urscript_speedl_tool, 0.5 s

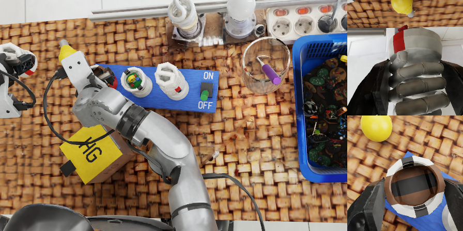R -326 772 216, -28 78 56, 90 0 44, 58. L -436 634 223, -3 83 56, -100 -3 -2, 52. Camera 853, -18 97 15, 98 18 0

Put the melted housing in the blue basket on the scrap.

speedl(in_tool([-0.003, 0.001, 0.001, 0.37, 0.01, -0.43]), a=5) # right
rq_move(109) # right
speedl(in_tool([0.000, 0.000, 0.000, 0.00, 0.00, 0.00]), a=5) # left
rq_move(126) # left
